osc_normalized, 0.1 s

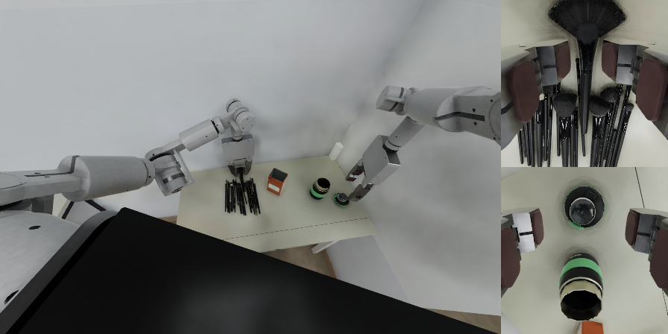R 582 -330 131, -1 0 -100, -100 0 1, 101. L 579 245 26, 0 0 -100, 48 -88 0, 46. Base. Head 18 53. Camera 59 19 833, 57 18 -80, 29 -96 -1

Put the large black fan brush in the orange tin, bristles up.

[0.000, 0.000, 0.000, 0.000, 0.000, 0.000, -1.00, -0.005, 0.003, -0.011, 0.000, 0.000, 0.000, 0.12, 0.000, 0.000, 0.000, 0.000, 0.000]
